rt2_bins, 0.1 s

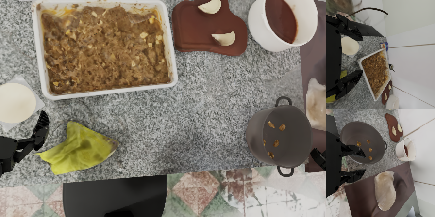R 215 -599 147, 62 -7 -78, -23 -97 -10, 46. L 375 338 197, 79 -21 -57, -24 -97 2, 105. Camera 302 204 852, 9 -31 -95, -3 -95 31

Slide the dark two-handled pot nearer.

0 129 128 128 127 128 127 146 128 128 128 128 128 128 0
